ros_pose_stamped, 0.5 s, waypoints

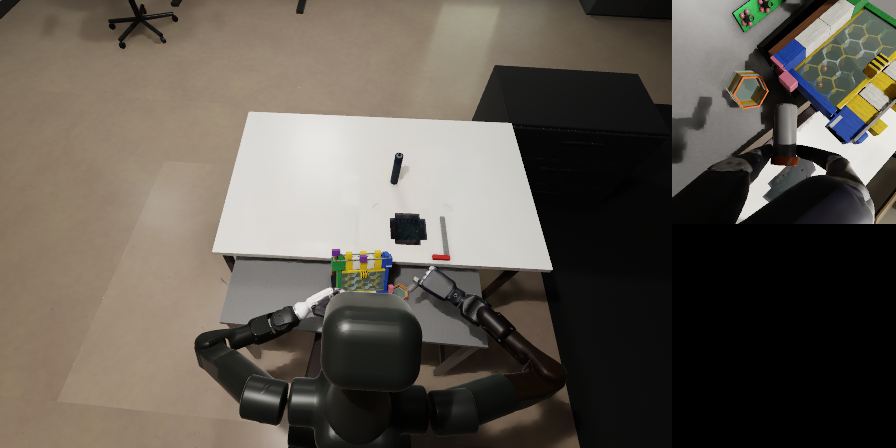R 414 -207 118, 41 43 -80, 32 76 57, 19, tips -10 89 172, -11 129 185, -17 88 124, -37 96 123, -56 103 119. L 290 33 187, -42 -88 24, 91 -39 16, 44, tips -11 89 166, -12 155 169, 6 108 114, 22 106 114, 43 109 112. Camera -90 49 1281, 53 3 -85, 6 -100 1
right_pose: {position: {x: 0.4141, y: -0.2075, z: 0.1179}, orientation: {x: 0.219, y: 0.923, z: 0.273, w: 0.160}}
right_gripper: {position: 0.0188}
right_thumb: {thumb_x: -0.0100, thumb_y: 0.0885, thumb_z: 0.1718}
right_index: {index_x: -0.0106, index_y: 0.1286, index_z: 0.1852}
right_middle: {middle_x: -0.0168, middle_y: 0.0884, middle_z: 0.1244}
right_ring: {ring_x: -0.0367, ring_y: 0.0964, ring_z: 0.1233}
right_little: {little_x: -0.0561, little_y: 0.1029, little_z: 0.1194}
left_pose: {position: {x: 0.2901, y: 0.0325, z: 0.1869}, orientation: {x: 0.548, y: 0.283, z: -0.628, w: 0.474}}
left_gripper: {position: 0.0439}
left_thumb: {thumb_x: -0.0105, thumb_y: 0.0887, thumb_z: 0.1663}
left_index: {index_x: -0.0122, index_y: 0.1555, index_z: 0.1693}
left_middle: {middle_x: 0.0061, middle_y: 0.1085, middle_z: 0.1138}
left_ring: {ring_x: 0.0224, ring_y: 0.1063, ring_z: 0.1137}
left_little: {little_x: 0.0428, little_y: 0.1087, little_z: 0.1125}

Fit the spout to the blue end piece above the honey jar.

right_pose: {position: {x: 0.4435, y: -0.2092, z: 0.0314}, orientation: {x: 0.395, y: 0.862, z: 0.312, w: -0.058}}
right_gripper: {position: 0.0000}
right_thumb: {thumb_x: -0.0100, thumb_y: 0.0884, thumb_z: 0.1719}
right_index: {index_x: -0.0106, index_y: 0.1287, index_z: 0.1853}
left_pose: {position: {x: 0.2786, y: 0.1229, z: 0.1830}, orientation: {x: 0.597, y: 0.363, z: -0.384, w: 0.604}}
left_gripper: {position: 0.0497}
left_thumb: {thumb_x: -0.0105, thumb_y: 0.0889, thumb_z: 0.1663}
left_index: {index_x: -0.0122, index_y: 0.1553, index_z: 0.1693}
